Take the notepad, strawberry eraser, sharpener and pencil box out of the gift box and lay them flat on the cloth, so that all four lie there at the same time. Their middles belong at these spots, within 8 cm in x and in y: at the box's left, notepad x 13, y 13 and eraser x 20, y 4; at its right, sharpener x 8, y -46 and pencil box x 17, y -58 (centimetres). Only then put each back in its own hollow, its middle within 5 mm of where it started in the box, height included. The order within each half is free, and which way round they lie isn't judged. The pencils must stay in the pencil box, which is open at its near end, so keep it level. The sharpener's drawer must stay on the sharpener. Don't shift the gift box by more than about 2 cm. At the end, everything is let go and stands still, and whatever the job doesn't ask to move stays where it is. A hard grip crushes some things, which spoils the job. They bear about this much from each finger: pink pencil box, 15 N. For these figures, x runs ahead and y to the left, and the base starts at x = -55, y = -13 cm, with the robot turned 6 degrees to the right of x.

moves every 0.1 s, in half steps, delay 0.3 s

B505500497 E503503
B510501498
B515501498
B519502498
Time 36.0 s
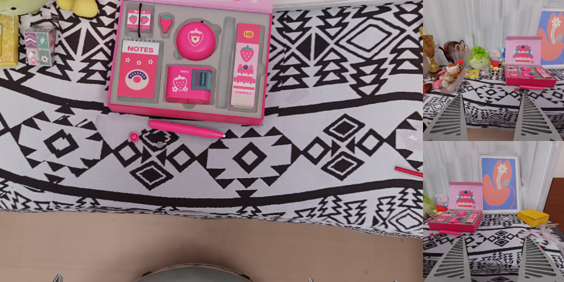C579 R555714237503533594600494499119e530668077 L421718239500538592600498501119e418666078 E500542

B521502497
B521502497
B521503497
B521503497
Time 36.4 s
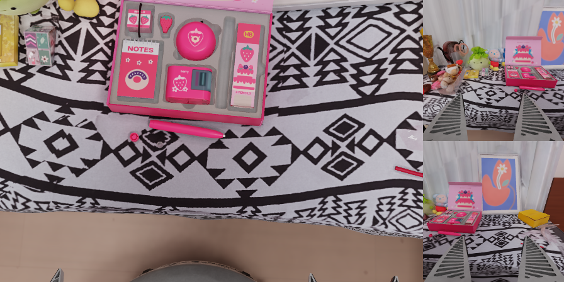C579 R555714240503533594600494499119e530668079 L422718242500538592600498500119e418666081 E500542

B522503498
B522503498
B522503498
B522503497
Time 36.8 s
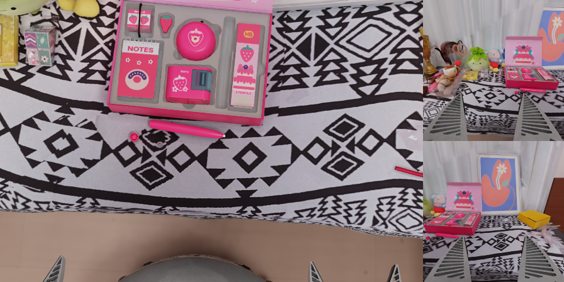C579 R556714244504533594600494498119e529668084 L422719247501538592600498500119e417666086 E500542

B522503497
B522503497
B522503497
B522503497
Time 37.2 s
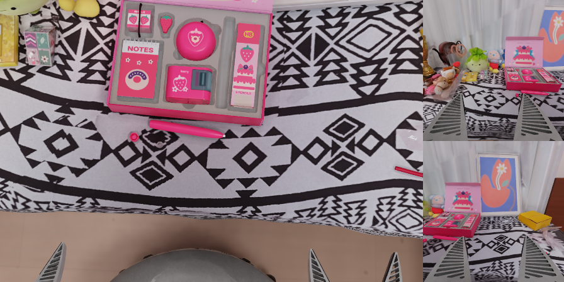C579 R556714249504533594600494498119e528668089 L422718252501538592600498499119e417666092 E500542

B522503497
B522503498
B522503498
B522503497
